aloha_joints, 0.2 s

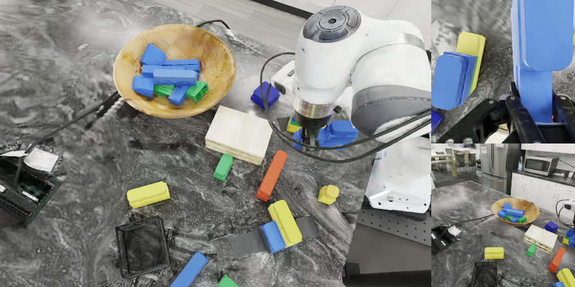R joints 5 -38 9 -160 4 112 -4, 268 63 106, -19 -7 -98, -23 97 -2, 32. Camera 385 428 697, 13 -43 -89, -95 -31 1
[0.091, -0.656, 0.152, -2.792, 0.072, 1.949, -0.076, 0.36]

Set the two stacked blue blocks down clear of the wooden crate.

[0.207, -0.755, 0.122, -2.930, 0.036, 2.015, -0.344, 0.00]
